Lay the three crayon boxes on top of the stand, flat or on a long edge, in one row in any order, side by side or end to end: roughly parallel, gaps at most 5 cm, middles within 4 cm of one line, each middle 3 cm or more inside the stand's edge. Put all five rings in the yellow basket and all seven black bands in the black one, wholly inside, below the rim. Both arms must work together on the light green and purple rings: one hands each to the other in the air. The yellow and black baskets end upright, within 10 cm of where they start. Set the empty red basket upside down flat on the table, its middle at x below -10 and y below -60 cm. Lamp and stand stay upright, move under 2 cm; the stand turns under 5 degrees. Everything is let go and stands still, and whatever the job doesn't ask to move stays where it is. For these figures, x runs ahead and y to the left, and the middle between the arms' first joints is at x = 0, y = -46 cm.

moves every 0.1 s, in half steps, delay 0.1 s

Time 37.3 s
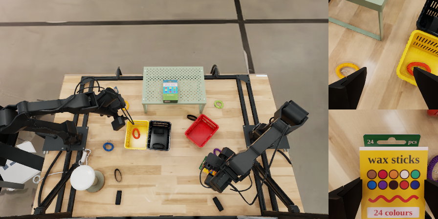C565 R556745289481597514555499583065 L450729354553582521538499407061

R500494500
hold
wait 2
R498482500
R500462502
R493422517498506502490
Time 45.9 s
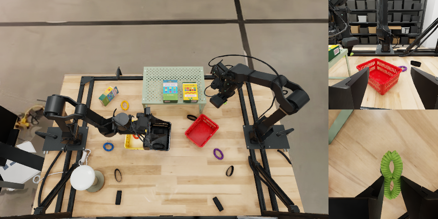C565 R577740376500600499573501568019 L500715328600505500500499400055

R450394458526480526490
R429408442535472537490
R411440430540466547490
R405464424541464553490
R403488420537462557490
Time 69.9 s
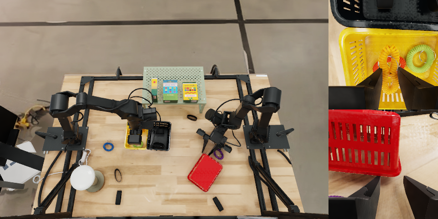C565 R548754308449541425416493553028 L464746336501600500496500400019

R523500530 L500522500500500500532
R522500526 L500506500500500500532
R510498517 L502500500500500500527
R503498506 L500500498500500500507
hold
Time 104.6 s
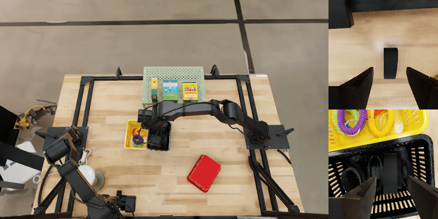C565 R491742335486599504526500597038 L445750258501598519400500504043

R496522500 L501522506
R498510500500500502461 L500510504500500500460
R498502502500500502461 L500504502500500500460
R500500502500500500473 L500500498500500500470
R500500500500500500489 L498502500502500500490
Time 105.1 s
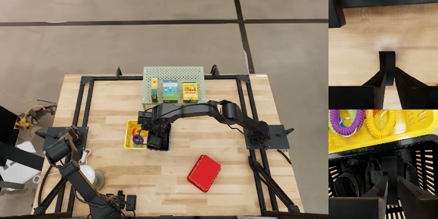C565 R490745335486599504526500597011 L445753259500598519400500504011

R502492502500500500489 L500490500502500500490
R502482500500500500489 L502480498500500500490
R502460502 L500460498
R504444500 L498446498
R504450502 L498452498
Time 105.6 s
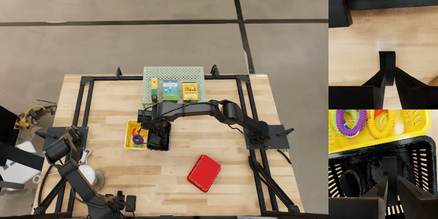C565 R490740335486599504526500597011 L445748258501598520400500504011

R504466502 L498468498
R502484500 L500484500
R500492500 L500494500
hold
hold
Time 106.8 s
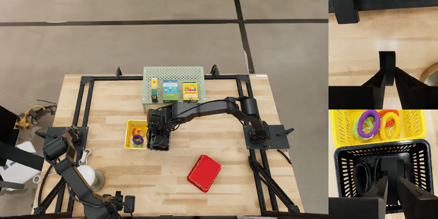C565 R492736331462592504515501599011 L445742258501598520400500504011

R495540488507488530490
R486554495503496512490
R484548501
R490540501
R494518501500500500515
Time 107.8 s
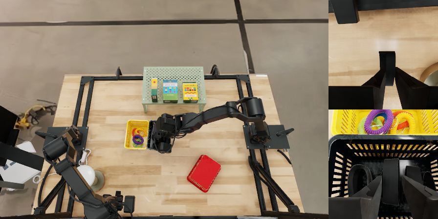C565 R490747329446584504507499600025 L445742258501598520400500504011

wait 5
R504484500 L509498511498494498490
R510470499 L520494520498488498490
R522446500 L544488546498472496490
R534432499 L564482563495458494490
R568430498500496500505 L580476585493446493490
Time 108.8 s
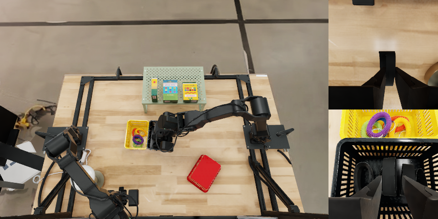C565 R493740329446584504507499600025 L450741264500598518400502491011

R596434498500494500505 L587474597493440493490
R610436500500494502508 L588472605493436491490
R616440500500494502505 L586470605493436491490
R610444498500494502507 L578470610495436490490
R604446499500492502505 L576470612495436488490
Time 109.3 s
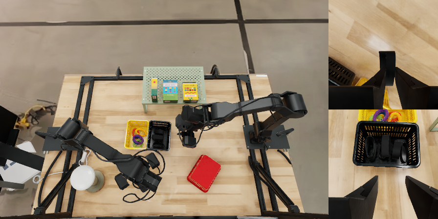C565 R517723329445583502503499600034 L472734289500599513419508442011

R576462497500494502500 L567470617495436488490
R550476500 L561470621495436490490
R522490498 L549474626495438490490
R506496499 L542478629495438490490
L535508619497442492490
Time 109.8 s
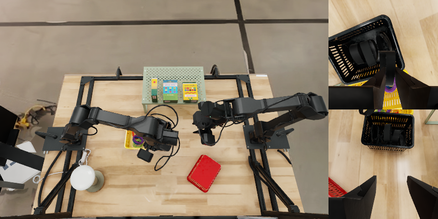C565 R531716328444583500499499600038 L487727319503599511463511408011

L532532612498448496490
L522570570498466500490
L513592537498482504490
L505580512500496504490
L503554506
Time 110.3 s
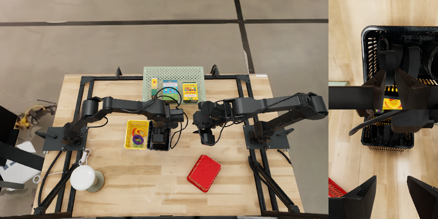C565 R531716328444583500499499600038 L492740338500599510494510401011

L502522500500500500515
L500508500500500500515
L500500500500500500513
hold
hold
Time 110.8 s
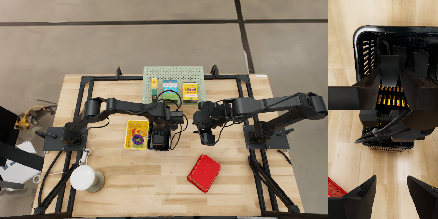C565 R531716328444583500499499600038 L492745338500599510494510401025

hold
hold
hold
L500482500
L498464498
L495452492499498492500
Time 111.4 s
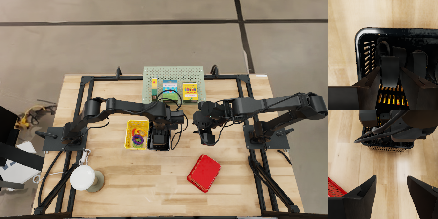C565 R531716328444583500499499600038 L492743338500599510494510401025

L491448489497498484500
L476456476492496461507
L463464463491496441507
L456474460488496433510
L458474462486498433506
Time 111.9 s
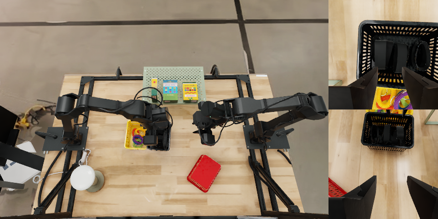C565 R531716328444583500499499600038 L486732333530595506499507400033

L469480473488500451506
L478488482491500471500
L493492493497500486500
L498498496
hold
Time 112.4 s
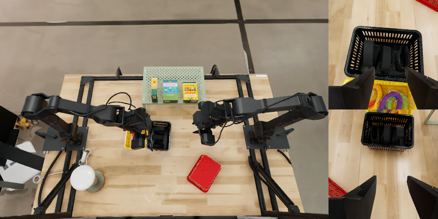C565 R531716328444583500499499600038 L481729328557582500501500400040

hold
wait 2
L505506510502500502500
L510512517506500503500
L521526534513502507495
L528538550519504508495
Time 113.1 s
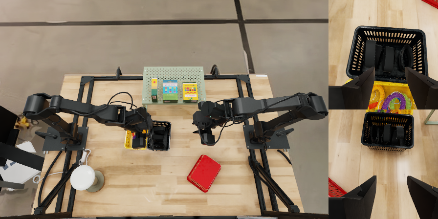C565 R531716328444583500499499600038 L482731330556583502500502400039

L534546547517504509495
L533548533512502505500
L532544517506502501500
L527542510
L518530504
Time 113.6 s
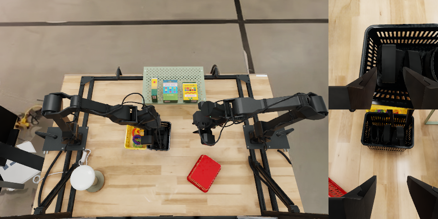C565 R531716328444583500499499600038 L489742338552585509498512401034

L512520501
L508508499500500500466
L502502502500500500466
L500500500500500500480
L500502500498500502489
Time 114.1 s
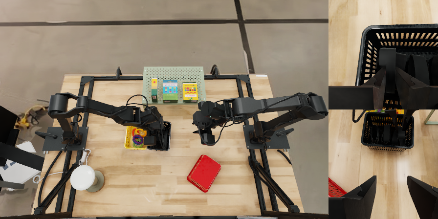C565 R531716328444583500499499600038 L491745339552585509498513401011

L502492500500500500489
L504484500500500500490
L504482498
L504482500
L502486500
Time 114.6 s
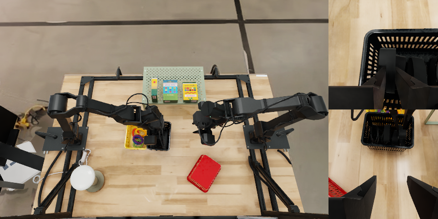C565 R531716328444583500499499600038 L492743339552585509497512401011

L500494500
hold
hold
L502502502501498508490
L502502504503498516490
L506502503509498533490
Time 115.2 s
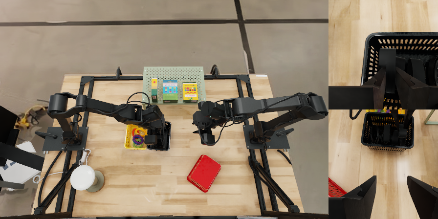C565 R531716328444583500499499600038 L492742339550586509497512401011

L507506507514498549490
L507506507515498551490
L505508508514498545490
L505510506508500527490
L505514506505500512490
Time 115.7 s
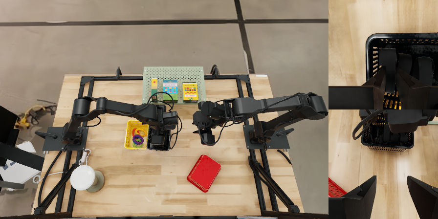C565 R531716328444583500499499600038 L494743340517597519493521402011

L502510504500500502514
L502504500500500500514
L500500500500500500511
hold
hold
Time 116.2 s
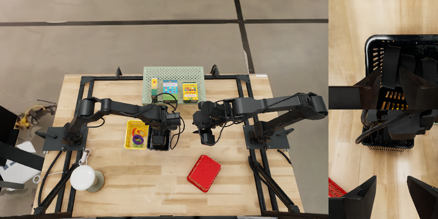C565 R531716328444583500499499600038 L495745341512597521492522403023

hold
hold
L498486496
L497474494
L491464489498500496500
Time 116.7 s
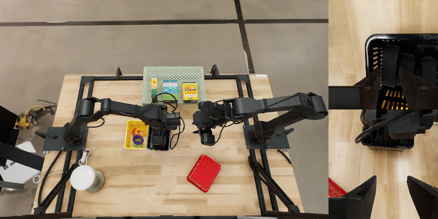C565 R531716328444583500499499600038 L494743341512597521492522403023

L486460483495500492500
L471458468486496475510
L460460457478494460510
L454462452472494454515
L454460454472498454510
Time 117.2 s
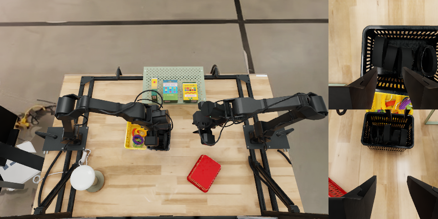C565 R531716328444583500499499600038 L488733334531594512498513401034

L465470467479500466508
L478480476486500479500
L489490489493500491500
L496498496
hold
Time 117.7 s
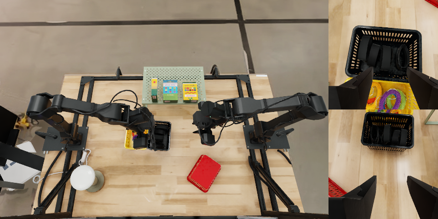C565 R531716328444583500499499600038 L482727328550586500501499400044

hold
hold
hold
hold
hold
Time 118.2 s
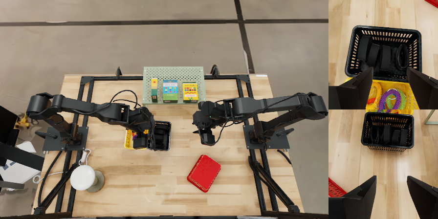C565 R531716328444583500499499600038 L482727328551586500501499400044

hold
hold
hold
hold
hold
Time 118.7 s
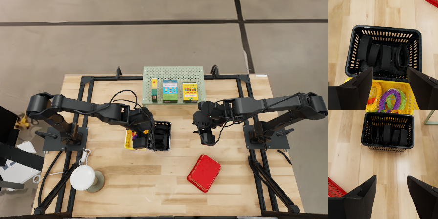C565 R531716328444583500499499600038 L482727328551586500501499400044

hold
hold
hold
hold
hold
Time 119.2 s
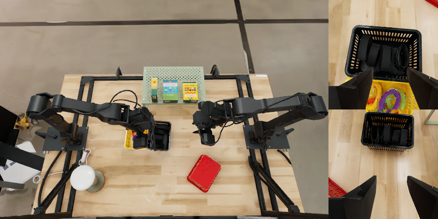C565 R531716328444583500499499600038 L482727328551586500501499400044

done
